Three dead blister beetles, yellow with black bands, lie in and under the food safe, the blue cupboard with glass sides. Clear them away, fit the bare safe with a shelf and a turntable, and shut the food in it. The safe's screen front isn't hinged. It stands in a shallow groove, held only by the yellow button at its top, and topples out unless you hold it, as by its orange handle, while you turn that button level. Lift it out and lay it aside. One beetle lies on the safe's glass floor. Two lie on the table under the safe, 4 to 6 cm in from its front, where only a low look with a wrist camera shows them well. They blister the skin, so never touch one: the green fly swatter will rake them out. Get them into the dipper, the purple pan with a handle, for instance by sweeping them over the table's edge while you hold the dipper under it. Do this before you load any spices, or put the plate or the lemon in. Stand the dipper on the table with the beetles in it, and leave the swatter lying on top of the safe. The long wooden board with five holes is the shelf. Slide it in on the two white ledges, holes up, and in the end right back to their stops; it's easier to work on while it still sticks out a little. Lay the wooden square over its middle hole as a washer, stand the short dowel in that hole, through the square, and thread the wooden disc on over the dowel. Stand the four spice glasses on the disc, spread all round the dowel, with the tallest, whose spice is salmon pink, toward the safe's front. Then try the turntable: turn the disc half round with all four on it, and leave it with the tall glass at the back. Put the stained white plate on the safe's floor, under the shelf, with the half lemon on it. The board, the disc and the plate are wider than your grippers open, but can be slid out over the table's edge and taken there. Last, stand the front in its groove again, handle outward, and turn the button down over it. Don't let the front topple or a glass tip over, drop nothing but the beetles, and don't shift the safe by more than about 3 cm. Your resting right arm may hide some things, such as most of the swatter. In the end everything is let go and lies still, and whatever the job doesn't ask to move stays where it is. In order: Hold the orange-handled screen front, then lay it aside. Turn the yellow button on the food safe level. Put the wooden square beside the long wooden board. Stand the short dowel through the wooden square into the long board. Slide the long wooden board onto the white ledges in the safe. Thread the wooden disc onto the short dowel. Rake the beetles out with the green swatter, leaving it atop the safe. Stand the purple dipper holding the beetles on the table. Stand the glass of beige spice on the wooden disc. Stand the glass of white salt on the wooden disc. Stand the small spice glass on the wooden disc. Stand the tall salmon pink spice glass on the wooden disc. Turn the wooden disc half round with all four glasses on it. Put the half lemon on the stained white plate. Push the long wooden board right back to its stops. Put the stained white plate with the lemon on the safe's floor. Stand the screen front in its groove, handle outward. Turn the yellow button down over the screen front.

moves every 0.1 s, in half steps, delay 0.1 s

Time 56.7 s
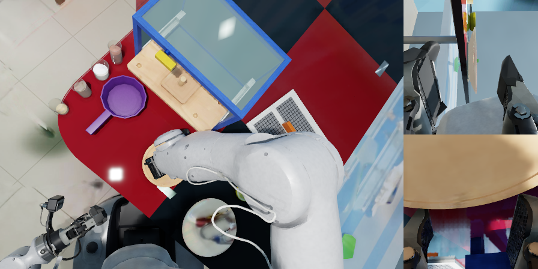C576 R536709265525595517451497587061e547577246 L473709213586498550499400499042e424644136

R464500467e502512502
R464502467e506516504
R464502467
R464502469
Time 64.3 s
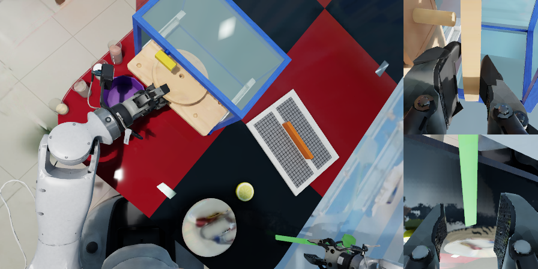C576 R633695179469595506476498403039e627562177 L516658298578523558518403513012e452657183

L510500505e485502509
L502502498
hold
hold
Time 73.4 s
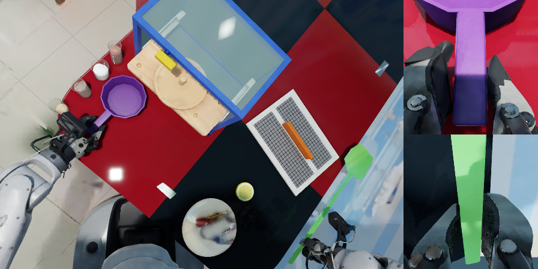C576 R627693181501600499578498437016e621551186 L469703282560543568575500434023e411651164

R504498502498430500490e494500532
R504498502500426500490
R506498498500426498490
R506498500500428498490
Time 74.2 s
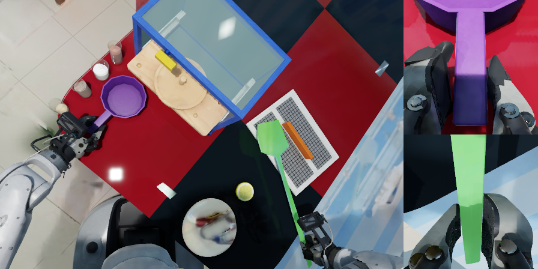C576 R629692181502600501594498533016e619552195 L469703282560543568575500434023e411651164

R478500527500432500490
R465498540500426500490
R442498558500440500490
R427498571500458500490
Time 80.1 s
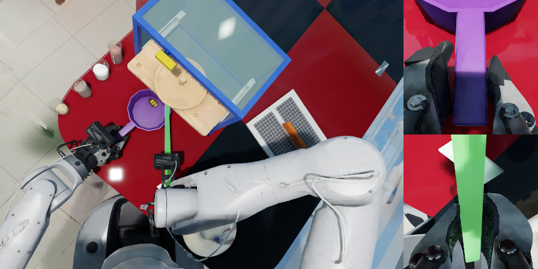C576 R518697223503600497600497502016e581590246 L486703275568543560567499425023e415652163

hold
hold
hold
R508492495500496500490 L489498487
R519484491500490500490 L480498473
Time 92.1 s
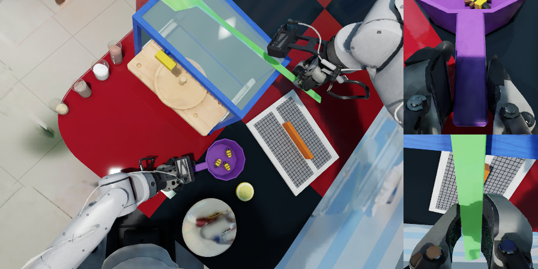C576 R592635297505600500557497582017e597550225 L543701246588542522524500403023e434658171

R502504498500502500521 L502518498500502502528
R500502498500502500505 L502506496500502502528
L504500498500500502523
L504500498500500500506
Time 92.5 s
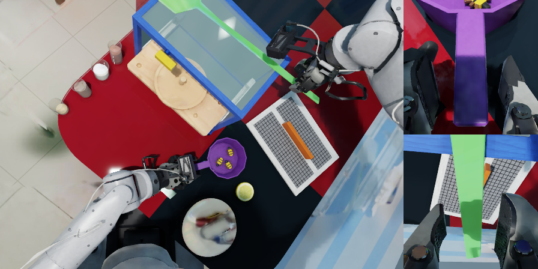C576 R592635297505600500557497582040e597551225 L544703246588543522524500403047e435658173

L502500496
L500504494
L500506496
L502504496
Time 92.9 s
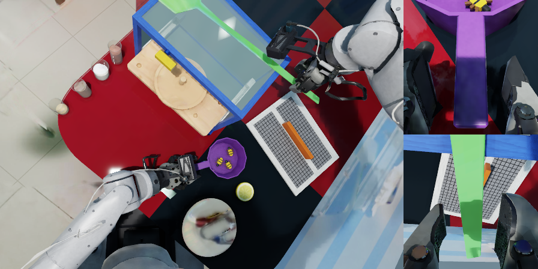C576 R592636297505600500558497582040e597551225 L544703246588542522524500403049e435658172

L502504496
L502502496
L502502496
L502502496
L502504496
L502504496
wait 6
R500484500 L486492497
R500468500 L470486492
R492456473506498504500 L432476491
R484454443510498507500 L404470493502498498500
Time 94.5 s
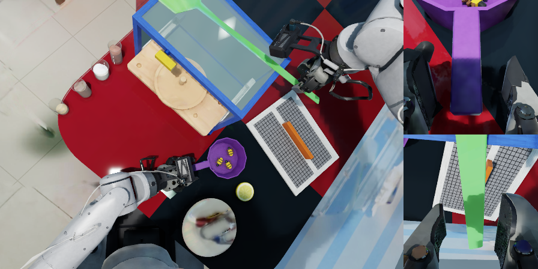C576 R592631295504600500558498582040e600549219 L539700244588542521523500403049e430657170

R483484403515498513540 L380480522507492492500
R480514380519496517540 L371492541509490489500
R482556377515494521540 L362498557509488491521e413472506
R485578391514492523521 L366492561509486493521e419470511
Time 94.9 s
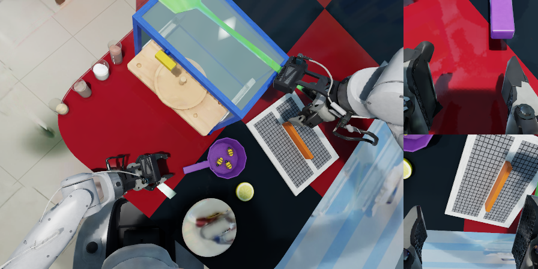C576 R589632277497599510557494582077e612548202 L518697249590535527528502404053e418654166

R491600403512492525509e599626396 L369486565506486494514
R490608415510492525500e579640401 L373478570504484496500
R489612421510492527500 L375472576500482500500
R491608423510490525500 L378468580498482502500
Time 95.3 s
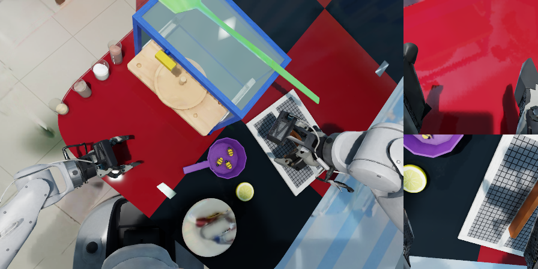C576 R588656257479596518553496585092e628566180 L490693264587530538539503408070e404648169

R508608414509492521500 L384466586496480506500e454472529
R516610405505494516500 L387468593493480510500e453470539
R519604401505496514500 L391476595491482513500
R517602397505496516500 L393484601489484515500
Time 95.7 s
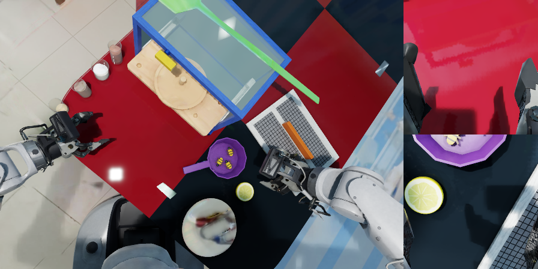C576 R589674243466591523549496587092e629567172 L470688279581537546550501413070e397644174

R517592395503494514500 L403498598489488517500
R519584399503496512500 L409508594489490517500e483476577
R511558425501498510500 L437510566493494512500e482474561
R508540446500498506500 L459510541495496508500
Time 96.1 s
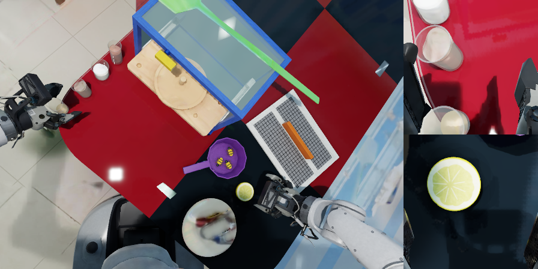C576 R591693223455585526546497589092e629568172 L450690298571550549557500418070e394640187

R505518478 L485506517
R503508490 L496500506
hold
hold
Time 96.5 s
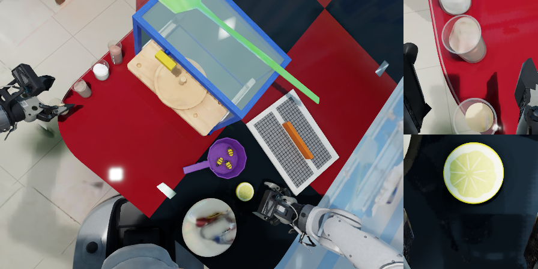C576 R592695220454585527546497589092e629569173 L448691300570552549558499418070e394639191

L512508507
L521518513
L536532525
L546540535e531508546
L544532531e523502544
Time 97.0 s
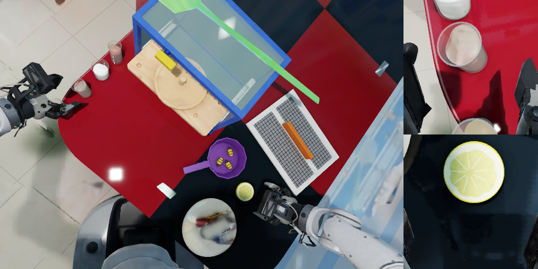C576 R592695220454585526546497589092e629569173 L453696304570552549558499419070e397641194

L531522522
L513508513502502500460
L506500506502500500460
L500498502500500500461
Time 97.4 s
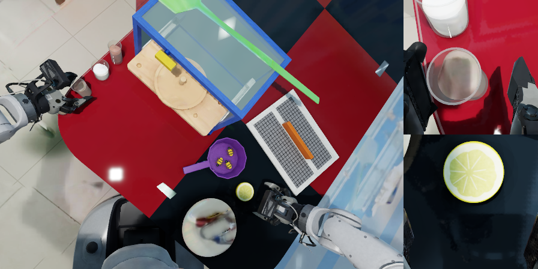C576 R592695220454585526545497589092e629569173 L458700307570551549557499418049e401641200

L500498500500500500480
L500498500500500500489
L500498502500500500489
L500498502500500500489
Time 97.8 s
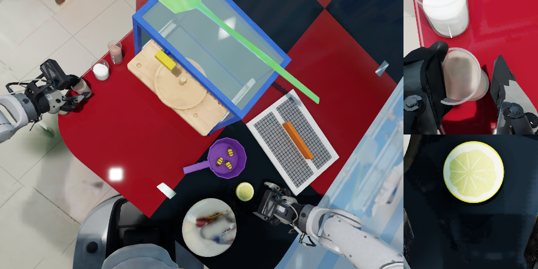C576 R592695220454585526545497589092e629569173 L458700307570552549557500418031e400641200

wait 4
L500484500
L500468500
L524442494498492500490
L551428483496486500490
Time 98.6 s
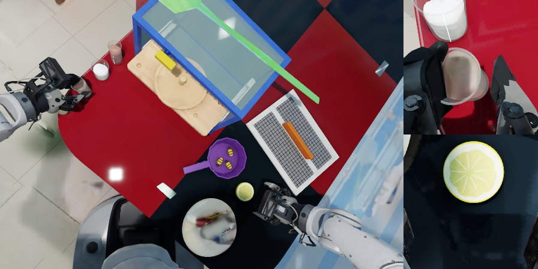C576 R592695220454585526545497589092e629569173 L459696307569553549559499419031e400641198

L593420466496482498490
L603426461494478500490
L618426452492478497490
L616424452494476498490
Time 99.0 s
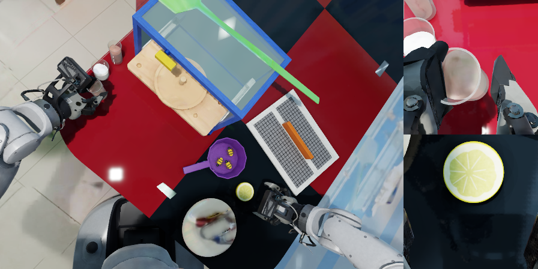C576 R592695220454585526545497589092e629569173 L474682302560556557571496430031e402645192

L618426450496476500490
L620426448498476500490
L622430448502474500490
L624430450504474500490
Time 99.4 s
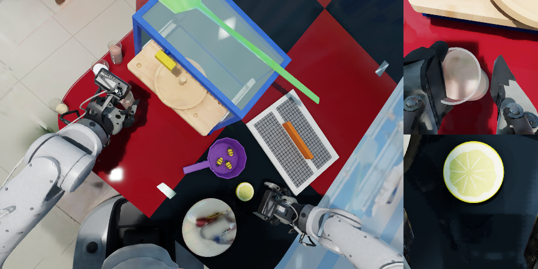C576 R592695220454585526545497589092e629569173 L497668292543559568586496450031e418652193

L630440449506474498490
L632446453510474499490
L635466463512476501490
L634474477516478499490
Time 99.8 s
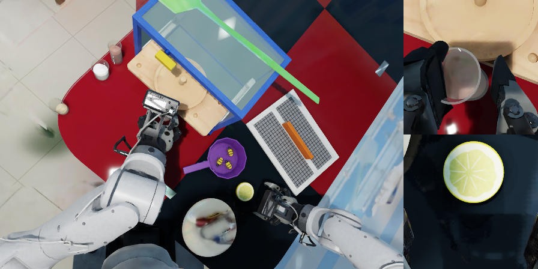C576 R592695220454585526545497589092e629569173 L518659285529556578594498467031e438654197

L589492512510488501490e605492485
L547504541e565490492
L513514571
L515512577
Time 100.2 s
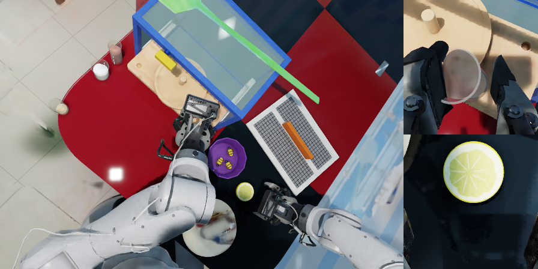C576 R592695220454585526545497589092e629569173 L534657289523551583596500474031e457652198

L514508583
L514510583
L509508567
L507506551e505478538
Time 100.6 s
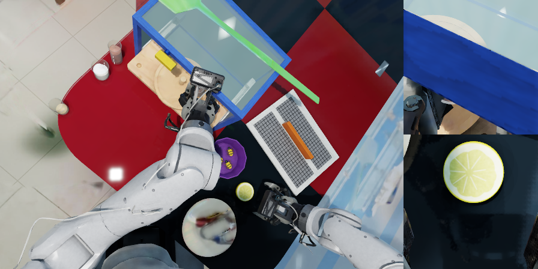C576 R592695220454585526545497589092e629569173 L537660304523551583597500474031e462648205

L504510528e494486530
L499510514
L498508504500500500518
L498504502500500500518
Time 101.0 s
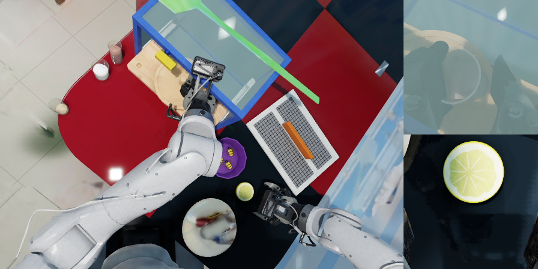C576 R592695220454585526545497589092e629569173 L538662309522552583597499474032e462646209

L498502502500500500514
hold
hold
hold
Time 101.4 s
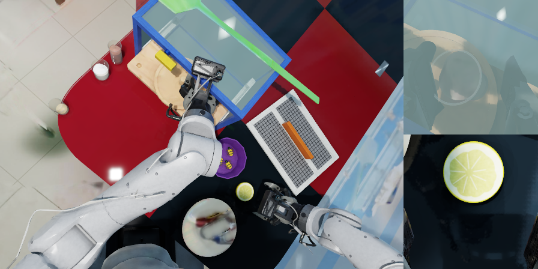C576 R592695220454585526545497589092e629569173 L538662309523551583597499474047e462646209

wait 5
L497496486
L494492474
L488484441
L482480415
L470488416
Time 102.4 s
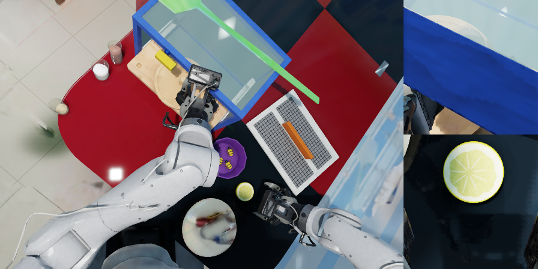C576 R592695220454585526545497589092e629569173 L535660302522552583597500475047e458648206

L457496429502504498500
L421520477502506500500
L399536513500508500500e413524456
L377544538500506500529e409516458
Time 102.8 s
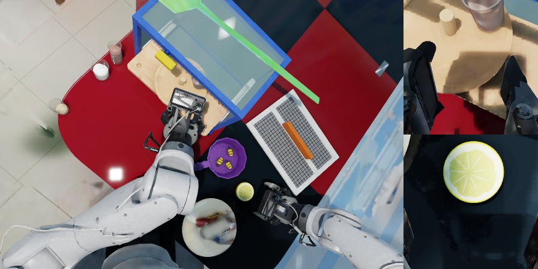C576 R592695220454585526545497589092e629569173 L522662293526551582595500469047e443654198

L377544536500506498529
L377548536502508500519
L379550538502508500500
L381554540502508502500
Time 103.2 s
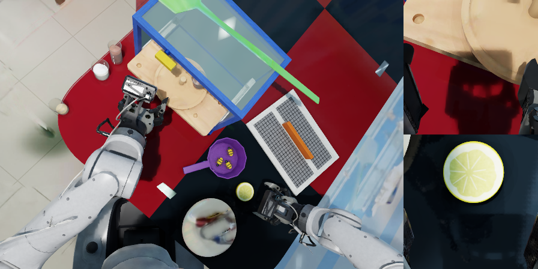C576 R592695220454585526545497589092e629569173 L502670299533550580593499463075e427655192

L383558542502508502500
L387564542502508502500
L387566542502506502500
L395562539500504500500
